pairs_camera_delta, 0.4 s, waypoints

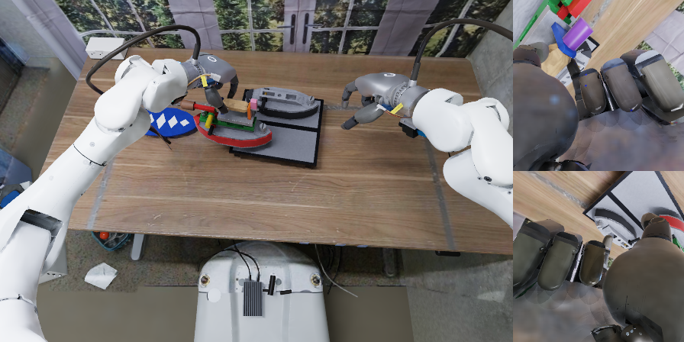R 215 -129 702, -14 41 90, -19 88 -43, 48, tips -72 -135 228, -71 -195 229, -31 -144 132, -12 -150 119, 3 -158 114. L -77 -177 776, -3 41 91, 20 -89 41, 26, tips -66 147 221, -66 183 222, -29 146 128, -12 151 120, 5 160 111. Camera 855, -2 -42 -91

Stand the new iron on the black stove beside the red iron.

R: position x=+0 y=+0 z=+0 grip=+3 thumb thumb_x=+0 thumb_y=+0 thumb_z=+0 index index_x=+0 index_y=+0 index_z=+0 ring ring_x=+0 ring_y=+0 ring_z=+0 | L: position x=-158 y=-34 z=+26 rotation rx=-0.1 ry=-1.7 rz=-3.3 grip=-26 ring ring_x=+0 ring_y=+0 ring_z=+0
